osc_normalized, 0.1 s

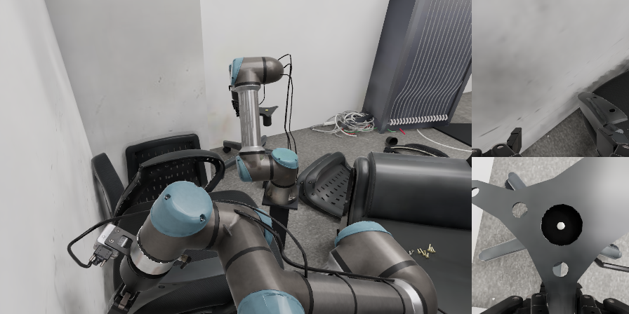R 323 -1069 398, -10 4 -99, -68 73 10, 31. L 256 387 746, 48 1 -88, -1 -100 -2, 88. Camera -29 683 1322, 17 -80 -57, -98 -21 0

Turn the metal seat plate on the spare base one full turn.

[-0.002, 0.005, 0.006, 0.014, 0.004, 0.000, -0.51, 0.000, 0.000, 0.000, 0.000, 0.000, 0.000, -1.00]
